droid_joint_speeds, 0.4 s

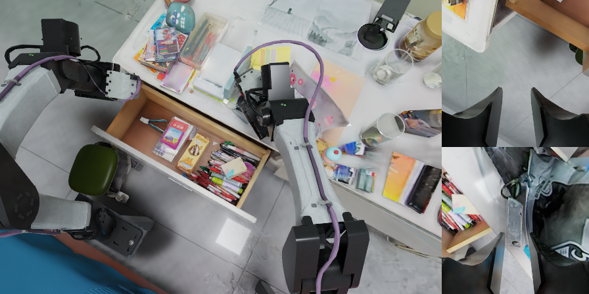R joints 33 130 108 -45 -5 -28, 425 13 313, 27 28 -92, 86 -49 11, 30. L joints 30 92 62 -38 9 99, 316 450 350, 39 5 -92, -87 -31 -39, 36. Camera 153 -3 1028, 22 12 -97, 47 -88 0

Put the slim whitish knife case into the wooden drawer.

[0.00, 0.06, -0.04, 0.04, 0.00, 0.00, 0.66, 0.00, 0.01, -0.01, 0.01, -0.01, -0.01, 0.59]
